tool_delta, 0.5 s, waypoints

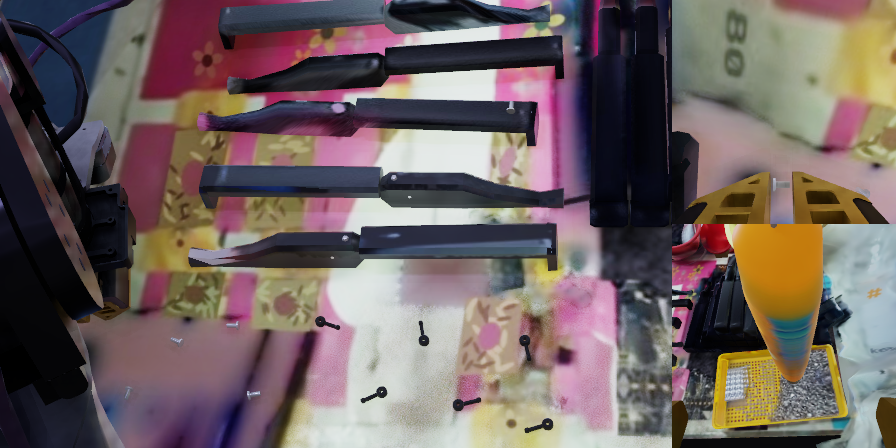R 254 402 271, 10 56 82, 99 1 -12, 93. L -290 685 439, -1 100 1, 100 1 9, 6. Camera 714, -15 81 57, 98 18 0

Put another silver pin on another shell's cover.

R500500500 L688589464500523513496
